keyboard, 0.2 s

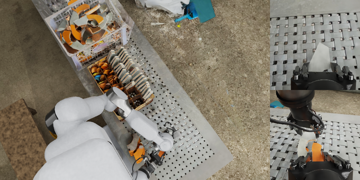R 186 1400 -6, 56 63 54, 70 -1 -72, 25. L 238 1431 80, 28 95 15, 49 0 -87, 56. Camera 1482, 0 96 27, 100 0 0

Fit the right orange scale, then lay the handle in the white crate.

R> a8 f1 w26 x25 L> d1 s2 x41
